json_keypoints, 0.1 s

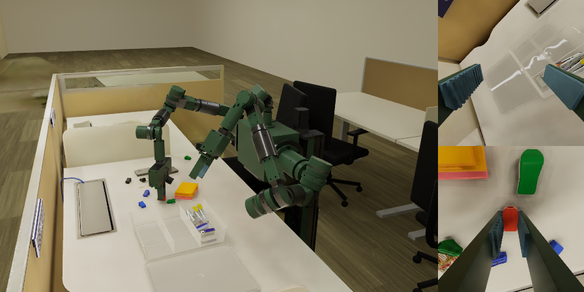R 569 -12 20, 0 -1 -100, 57 82 0, 18. L 536 378 279, 57 2 -82, -51 -78 -38, 86. Base. Head -18 46. Camera 899 1464 791, -35 -87 -34, -93 37 0
{"right": {"points": [568.4, -11.2, 139.8, 557.7, -27.7, 19.9, 579.8, 3.7, 19.7]}, "left": {"points": [466.8, 375.3, 377.4, 508.9, 336.6, 259.4, 562.6, 418.9, 299.2]}, "base": [0.0, 0.0, 0.000], "head": [-0.313, 0.803]}

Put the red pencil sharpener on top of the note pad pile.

{"right": {"points": [565.2, -11.9, 156.5, 557.4, -24.3, 36.6, 573.6, -1.3, 36.5]}, "left": {"points": [466.7, 375.4, 377.4, 508.8, 336.8, 259.3, 562.5, 419.0, 299.2]}, "head": [-0.312, 0.801]}
